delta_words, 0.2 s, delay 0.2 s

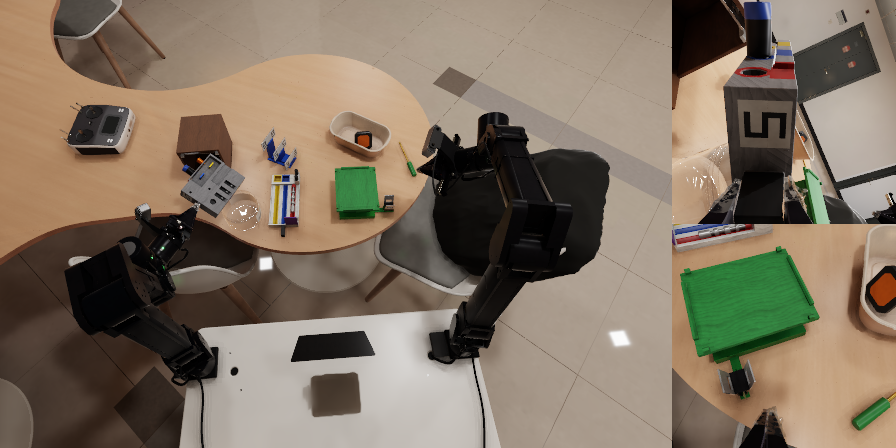R 206 757 550, -72 64 27, 35 0 94, 0. L -361 796 460, 42 7 91, 45 -88 -14, 22. Camera 927, -1 88 47, 100 1 0

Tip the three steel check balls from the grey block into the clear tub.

R right 0 tipaway 0 L right 4 up 5 tipaway 5 cw 1 tipleft 11 close 22
